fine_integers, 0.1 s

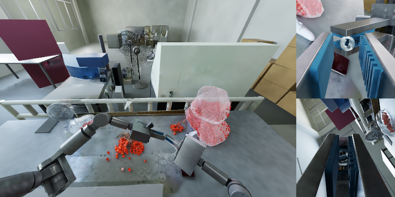R 353 -102 238, 69 72 -6, -45 36 -82, 8. L 357 -71 250, -7 -93 -37, -89 -11 45, 21. Base. Camera 55 -1 727, 80 0 -61, 1 -100 0
35303,-10247,23765,-12601,10337,-1115,754,35656,-7130,24995,16857,-10833,6451,2126,0,0,0

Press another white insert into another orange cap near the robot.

35297,-10235,23765,-12613,10325,-1106,303,35595,-7484,24950,16845,-10854,6464,2127,-6,-1,-2
